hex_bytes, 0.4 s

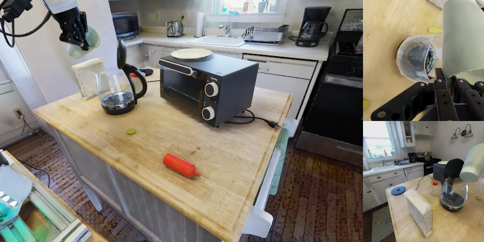R -334 106 647, -9 84 54, 19 -52 83, 9. Camera 399, -2 55 83, 100 4 0

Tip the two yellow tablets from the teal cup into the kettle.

8B487991F87783FBAAFF7
